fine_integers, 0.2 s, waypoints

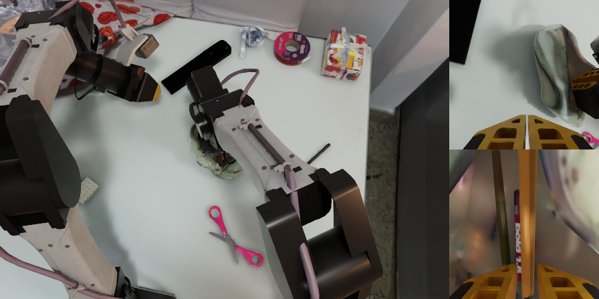R 358 50 36, 21 2 -98, 13 -99 0, 14. L 413 208 118, 21 -63 -75, -39 -75 53, 0. Camera 97 -1 701, 35 7 -93, 19 -98 0
35831,5016,3557,-31081,-2111,-3255,1384,41308,20815,11755,24300,-4073,4372,0

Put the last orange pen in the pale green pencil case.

36393,5314,6673,-30990,-2002,-3313,1255,41308,20815,11725,24311,-4077,4363,0
